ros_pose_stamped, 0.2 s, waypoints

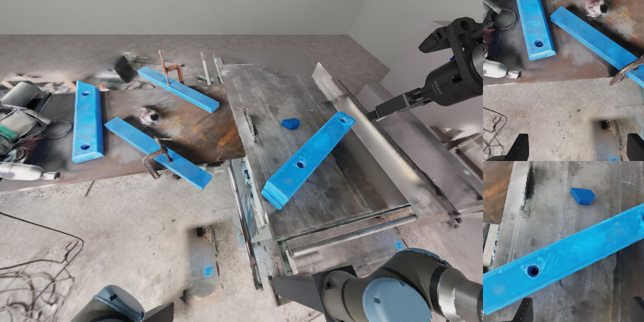R 410 -439 438, 42 -1 -91, 17 -98 9, 88. L 375 433 433, 46 0 -89, -2 -100 -1, 88. Camera 149 9 705, 52 -18 -84, -19 -98 9
right_pose: {position: {x: 0.4101, y: -0.4388, z: 0.4385}, orientation: {x: 0.972, y: 0.093, z: 0.212, w: 0.026}}
right_gripper: {position: 0.0876}
left_pose: {position: {x: 0.3748, y: 0.4328, z: 0.4332}, orientation: {x: -0.971, y: 0.011, z: -0.239, w: 0.004}}
left_gripper: {position: 0.0876}

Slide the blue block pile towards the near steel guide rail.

right_pose: {position: {x: 0.4439, y: -0.4453, z: 0.4457}, orientation: {x: 0.968, y: 0.163, z: 0.188, w: 0.039}}
